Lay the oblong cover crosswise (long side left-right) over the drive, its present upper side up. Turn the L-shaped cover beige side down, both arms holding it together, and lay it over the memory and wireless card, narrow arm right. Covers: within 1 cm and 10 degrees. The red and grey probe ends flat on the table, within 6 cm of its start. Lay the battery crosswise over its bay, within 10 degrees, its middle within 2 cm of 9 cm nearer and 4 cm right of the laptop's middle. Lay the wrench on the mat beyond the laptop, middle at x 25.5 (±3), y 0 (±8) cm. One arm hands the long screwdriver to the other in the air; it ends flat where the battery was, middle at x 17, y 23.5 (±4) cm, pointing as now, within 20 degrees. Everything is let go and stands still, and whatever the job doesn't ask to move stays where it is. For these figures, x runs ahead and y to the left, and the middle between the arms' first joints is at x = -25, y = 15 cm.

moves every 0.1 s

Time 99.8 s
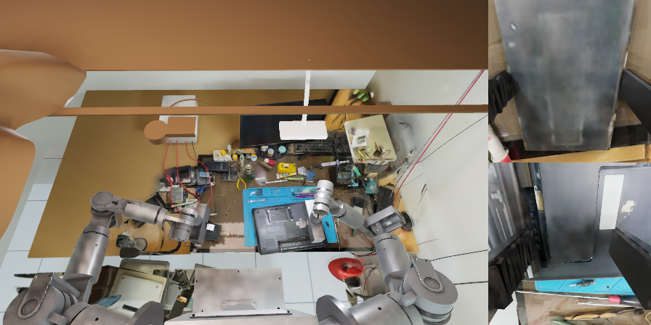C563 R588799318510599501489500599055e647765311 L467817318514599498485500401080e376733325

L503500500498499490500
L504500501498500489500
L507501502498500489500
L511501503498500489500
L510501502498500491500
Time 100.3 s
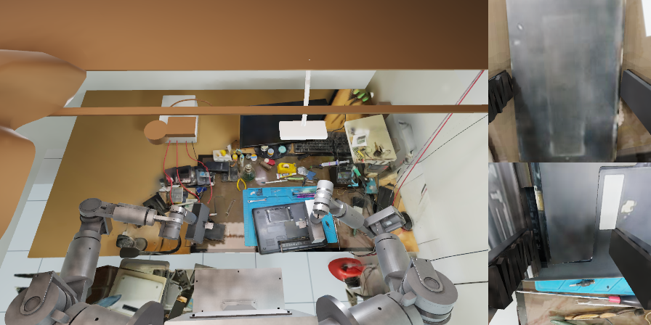C563 R588799318510599501489500599055e647765311 L471817319535593495485500401080e364739321

L510501502498500492500e491515490
L512500503499499492500e492517489
L513501501498499492500
L510501501498500493500
L510500502499500494500
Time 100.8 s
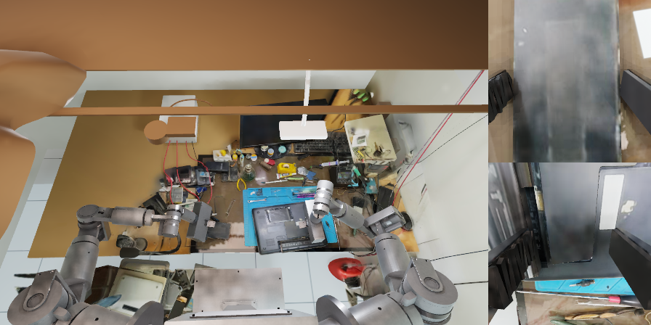C563 R588799318510599501489500599055e647765311 L477817320548587493485500401080e361744316

L512500502499500493500
L513501502498500492500
L511501502498500493500
L506495503500500497500e499506496
L503490504e502502499
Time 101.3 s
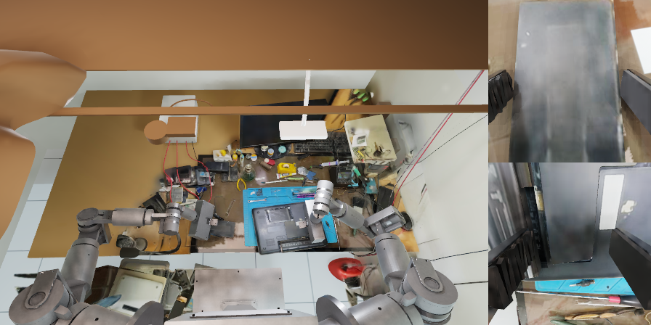C563 R588799318510599501489500599055e647765311 L483815322558581491485500401080e360747314

L504488504
L503487505
L503487506
L503489505
L503489505
